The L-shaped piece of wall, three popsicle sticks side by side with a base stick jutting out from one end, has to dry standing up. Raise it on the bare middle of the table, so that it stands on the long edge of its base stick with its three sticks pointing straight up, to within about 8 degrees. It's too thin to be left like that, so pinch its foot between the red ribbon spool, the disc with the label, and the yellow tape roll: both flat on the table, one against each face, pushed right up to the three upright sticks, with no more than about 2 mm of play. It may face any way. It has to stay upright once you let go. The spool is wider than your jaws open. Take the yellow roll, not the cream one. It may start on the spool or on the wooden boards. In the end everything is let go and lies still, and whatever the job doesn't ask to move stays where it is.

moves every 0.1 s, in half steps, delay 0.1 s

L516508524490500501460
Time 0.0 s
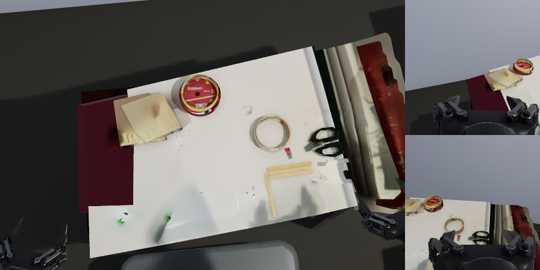C574 R583777305472556578594498535090e609713155 L419777288514556582599501483089e424733146

L534516545478500504460
L541504550484504504460e295412565
L547522537476506504475e283380610
L546526543474506503487
L544524548473506507500
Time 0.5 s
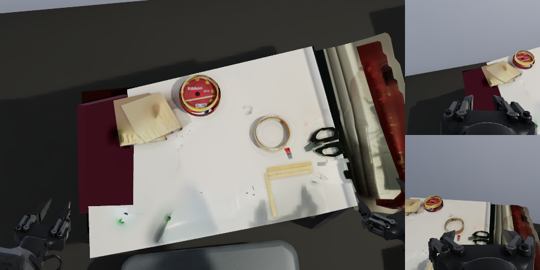C574 R583777305472556578594498535090e609713155 L427780300512571569599499483035e389715170

L539522552475504508500e380404705
L537520556477504508500
L531522555477502508500
L501522534481498512500e514306712
L514524544485500511500e540396669
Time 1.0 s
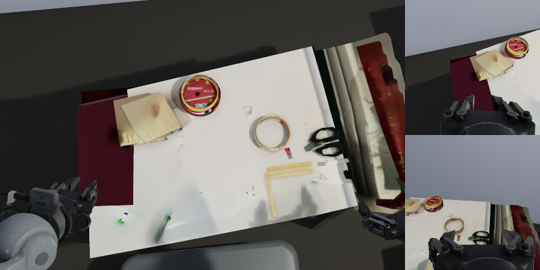C574 R583777305472556578594498535090e609713155 L437785312510583554598499482035e369680222

L533528549484502504500
L535526558485502505500
L522514542492502503500
L522518540496502502500
L532528547494502501500
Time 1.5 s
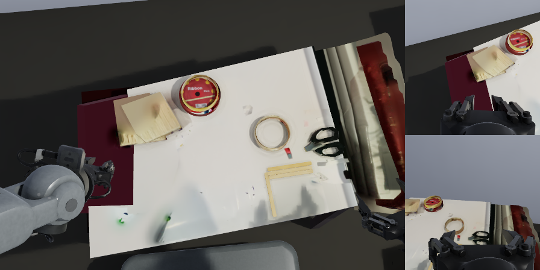C574 R583777305472556578594498535090e609713155 L444790323509589544598500481035e380667253

L537530556494502501500
L522518540
L520522538
L532530545
L537534554
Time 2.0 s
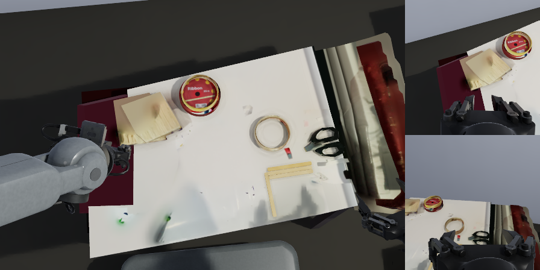C574 R583777305472556578594498535090e609713155 L453797334508591542598500480035e389669268

L523522536
L523522536500502500500
L532528547
L537534556
L521524536e524528526
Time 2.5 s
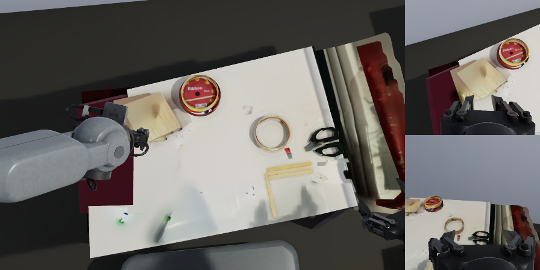C574 R583777305472556578594498535090e609713155 L461804346509590542598500478035e399675280

L523522536e522530524
L530530547
L537534554500502500500
L521522536
L520522538
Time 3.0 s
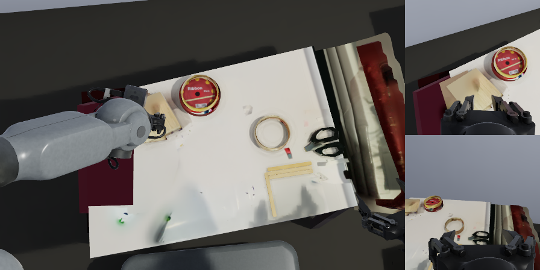C574 R583777305472556578594498535090e609713155 L468811356509591541597500477035e408682288

L532530547
L539534554500502500500
L520522538
L518522540
L528528545
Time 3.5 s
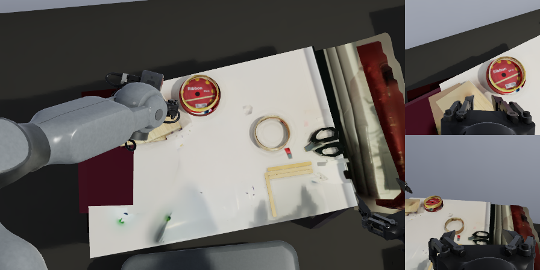C574 R583777305472556578594498535090e609713155 L475817366509591541597501476035e418689294

L536530546
L522522538500500498500e529538511
L513524529e520534506
L508526521
L511524513
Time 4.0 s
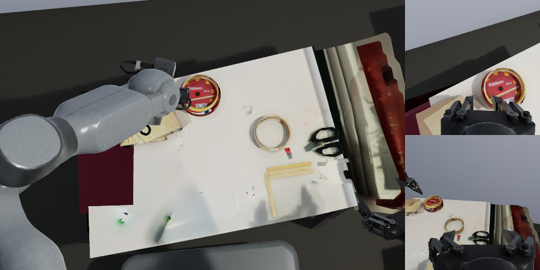C574 R583777305472556578594498535090e609713155 L481824375511591541597499476035e426697297

L507518513
L505516511500502502500
L505512509
L505512507
L501512506
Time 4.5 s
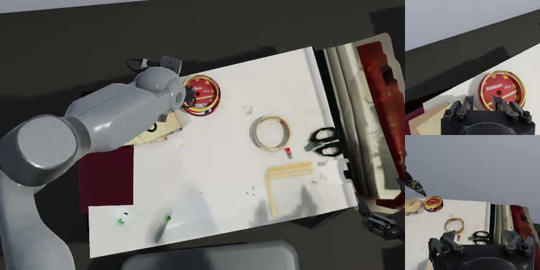C574 R583777305472556578594498535090e609713155 L483827377510591541597500475035e430701298

L502514504
L502512504
L502508502
L500504500
hold
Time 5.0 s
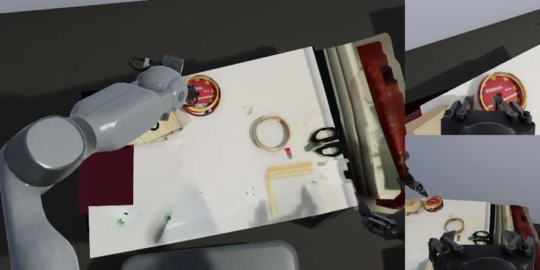C574 R583777305472556578594498535090e609713155 L484829378510591541597500475035e432703298

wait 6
L500512502
L501520506
L500522504
L498512504
L497510506
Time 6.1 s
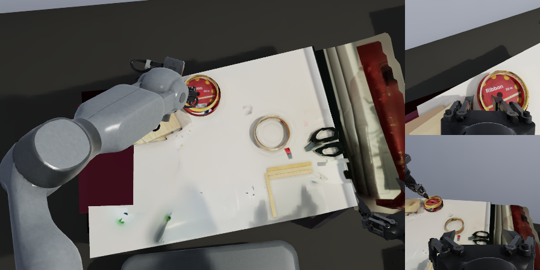C574 R583777305472556578594498535090e609713155 L484833379510591541597500475035e434706298

L499510506
L500512504
L500512504
L500512504
L500510502
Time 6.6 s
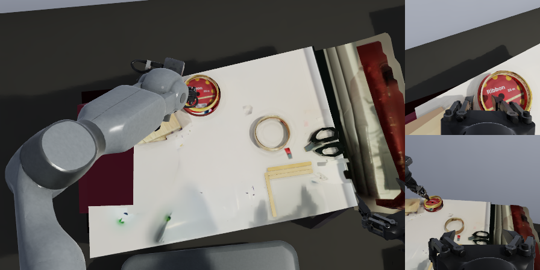C574 R583777305472556578594498535090e609713155 L484836380510591541597500475035e436708298

L500506502
L500500502
hold
hold
R483506514486498495476 L500500500500500500466
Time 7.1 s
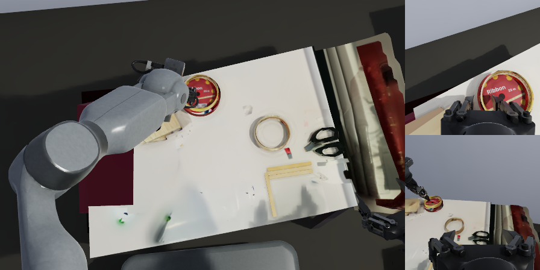C574 R583777305472556578594498535090e613714160 L484837380510591541597500475035e436709298

R467514527475496492476 L500500500500500500466
R443500547475488490484 L498498500500500500478
R441502551471488487500e666448697
R437500554471486485500e678374756
R434520542462480480500e637360788
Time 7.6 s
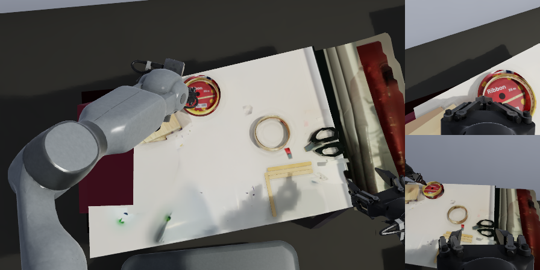C574 R575781313476577560594502535066e633712189 L484837380510591541597500475002e435708298

R432526544466478481500e576396777 L492482497500504500500
R431524550475480484500e523426743 L483464492500508498499
R439522544481484486500 L481458492500508498499
R444528541489484491500 L469474483500510500499
R446530543494484495500 L460490472500514500499
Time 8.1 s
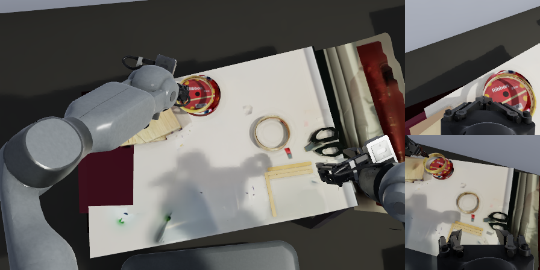C574 R560787324480590539589500546066e645691241 L480830378514590540595500469002e429702297

R446534541494486497500e462458619 L445496469500512500499
R463526527496492498500e468460585 L466496479500508500499
R469520531502490496500 L470494479500508500499
R458528538504488500500 L462494474500512500499
R454540538504488500500 L442494472500512500499
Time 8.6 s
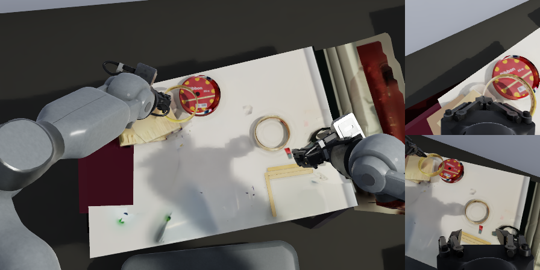C574 R549794333476590536584500554066e638685263 L468829372517590539591500459002e420697294

R470530523502492500500 L466496481500508500499
R466530521500490500500e462480557 L468496479498508500499
R459534534504490502500e454480566 L462494474498514498499
R454536542504486500500 L442492474500512500499
R469528525502490500500 L464496482500508500499
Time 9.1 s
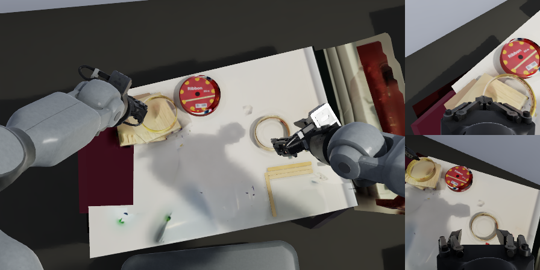C574 R539802341471589536579501561066e628683278 L456827366521591536587500450002e412692290

R469528525502492500500 L473496483500508500499
R457534534504490502500 L468494481500510500499
R450538541506488503500 L456494478500510500499
R465528525502492502500 L473496485
R465526525502492502500 L491498493
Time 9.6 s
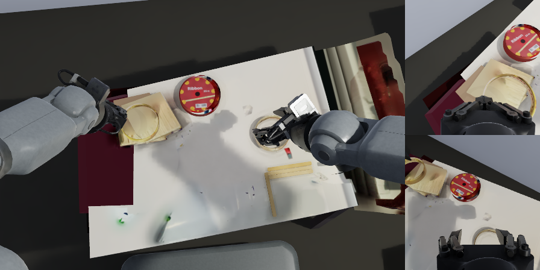C574 R530809349467587537574500567066e619686289 L448826361524591535583500444002e406689287

R456532536504490502500 L504498498
R450538539504488502500
R463526525502490502500
R465526527502492502500
R456532536504490504500
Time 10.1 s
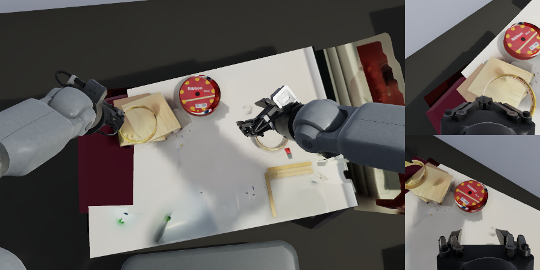C574 R521816357461585536569500573066e610690296 L448826361524591535582500443002e406688287

R454534536504490502500
R465528525502492502500
R470522521502492502500
R476520520502494502500
R476516518
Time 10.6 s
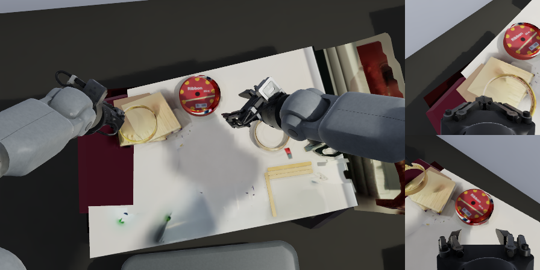C574 R512822364457583535563500578066e602695301 L448826361524591535582500443002e406688287

R481512514502496500500
R483510510
R487508507502498502500
R487506507
R491508507500496500500
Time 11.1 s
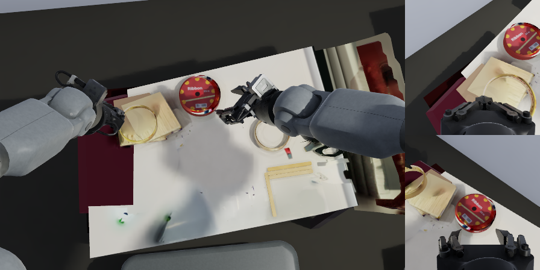C574 R509825367455582535562500579066e598698303 L448826361524591535582500443002e406688287

R489506507
R491506507
R492506503
R494502499
hold
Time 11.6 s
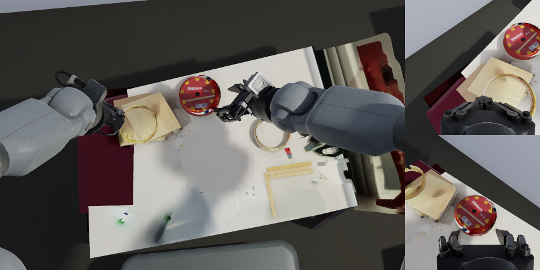C574 R507826368455582534560500580066e594700305 L448826361524591535582500443002e406688287

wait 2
R474506516
R451510533
R447508533
R445510533
R442514537
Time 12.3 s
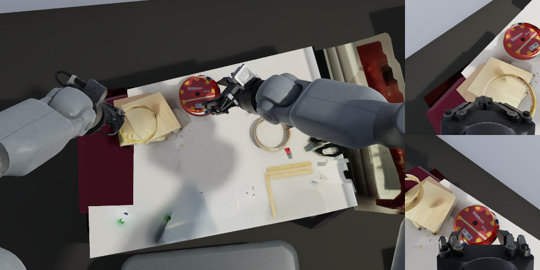C574 R499828375455583534561500580066e586703307 L448826361524591535582500443002e406688287

R434512540
R458508522
R458510524
R451516533
R436514540e434544500
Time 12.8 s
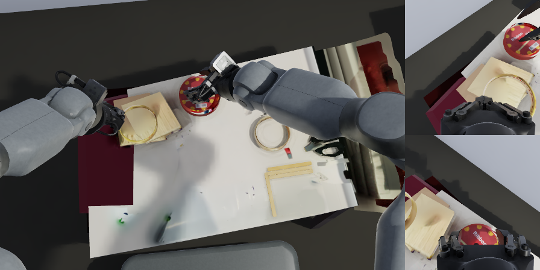C574 R487831384455583534560500580066e574709309 L448826361524591535582500443002e406688287

R456540522e448556493
R479564508
R496556496
R512532483
R525518472
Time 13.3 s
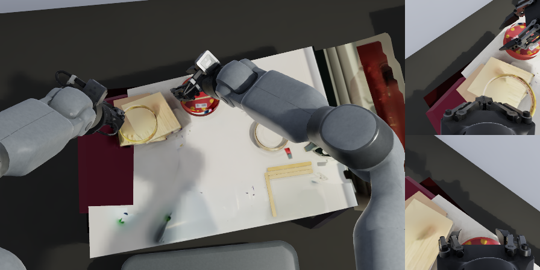C574 R481840386454582534560500580066e566718307 L448826361524591535582500443002e406688287

R539514453
R542508440
R533504449e561496492
R535502451e559498490
R536502443
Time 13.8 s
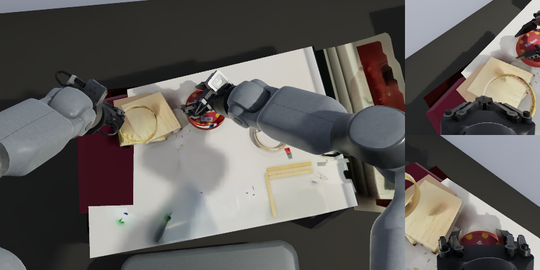C574 R488841374455582535560499580066e577717306 L448826361524591535582500443002e406688287

R531502449
R533504447
R538502441
R533504449
R535502449
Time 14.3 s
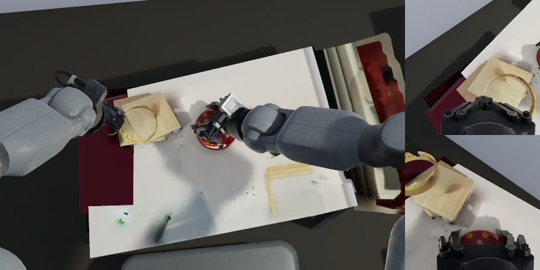C574 R495842360455582534560500580066e589715303 L448826361524591535582500443002e406688287

R538500443
R533504449
R533502451
R536502443
R528504456
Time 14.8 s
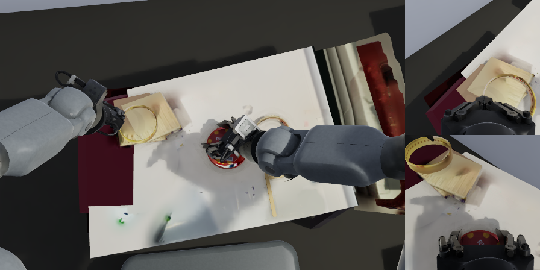C574 R502841347455582535560500580066e597714300 L448826361524591535582500443002e406688287

R521502470
R518502476
R514502479
R509500487
R505492494
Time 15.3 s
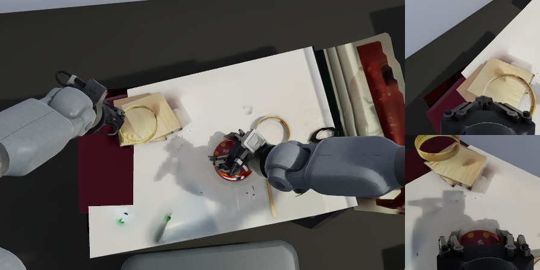C574 R505841342455582534560500580066e602712298 L448826361524591535582500443002e406688287

R500484500
R497456506
R497432508
R497448510
R499478508e513496493
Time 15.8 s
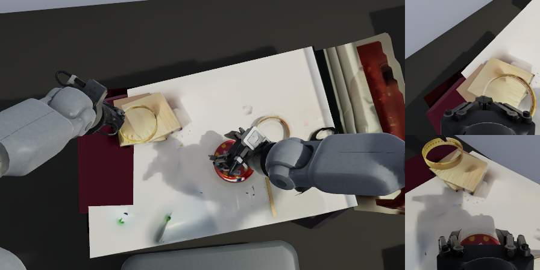C574 R505832342455582534560500580066e604708298 L448826361524591535582500443002e406688287

hold
hold
hold
hold
R531500495500488502485
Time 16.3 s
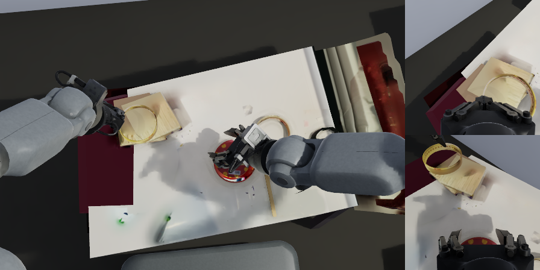C574 R505832342455582534560500580066e607707296 L448826361524591535582500443002e406688287

R558500485500476502485
R569502497502484498490
R566498498502484498500
R567496490500478500500
R581500496500480498500
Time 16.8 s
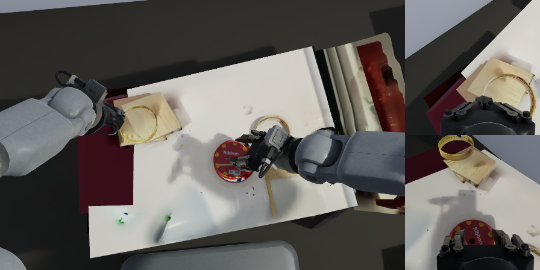C574 R517831337447582523541501591052e614702292 L448826361524591535582500443002e406688287

R581500496502478498500
R579498492502476498500
R579500494500478498500
R577500493500478498500
R579500494502478498500
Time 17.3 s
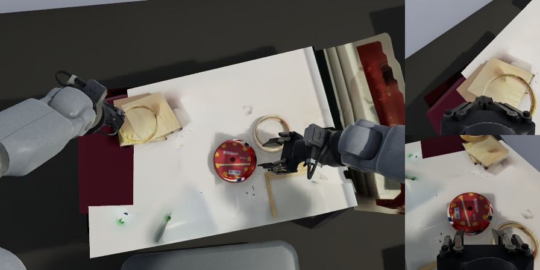C574 R535831333443582510519501598052e621697286 L448826361524591535582500443002e406688287

R575500491502478498500
R573508493500478498500
R563512494500478498500
R557516495500480498500
R537512495500486498500
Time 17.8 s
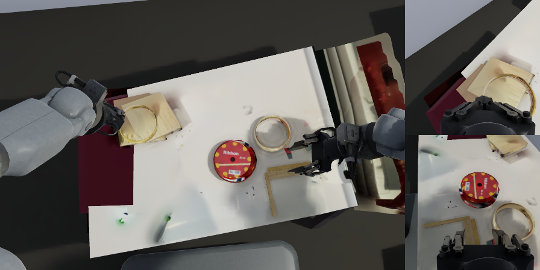C574 R551832330442582499498500600052e623696284 L448826361524591535582500443002e406688287

R522520498500490498500
R511524495500490500500e491520509
R513526495498490498500
R506520499500492500500
R504516502500494500500
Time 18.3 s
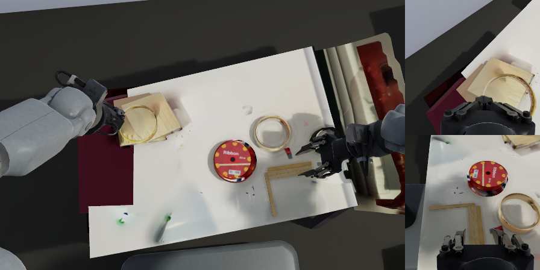C574 R555837329443582494489500599052e622698286 L448826361524591535582500443002e406688287

R504514498500494500500
R504512500500494500500
R504514498500494500500
R504512500
R502508500
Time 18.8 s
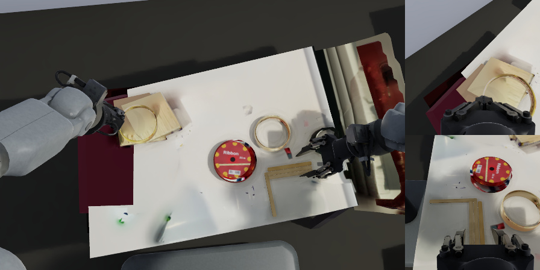C574 R556840329443582491485500599052e620701288 L448826361524591535582500443002e406688287

hold
hold
hold
R498504498500498500500
R500510496
R501512494
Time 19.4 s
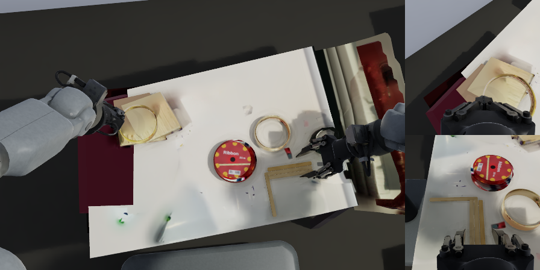C574 R556841328443582491484500599052e619702288 L448826361524591535582500443002e406688287

R502512496
R502510498
R502508500
R500506500
R498504500
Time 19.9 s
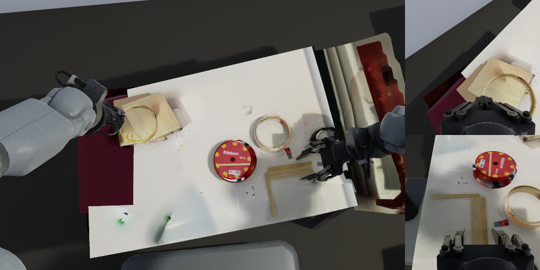C574 R557844328444582491484500599052e618703288 L448826361524591535582500443002e406688287

R498504502
R498506502
R500506502
R500506500
R502508498
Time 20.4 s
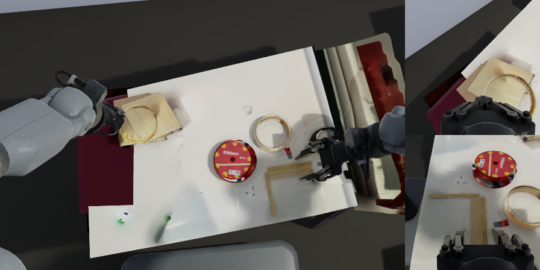C574 R556844328443582491484500599052e618704289 L448826361524591535582500443002e406688287

R500500500
hold
hold
hold
R500502500
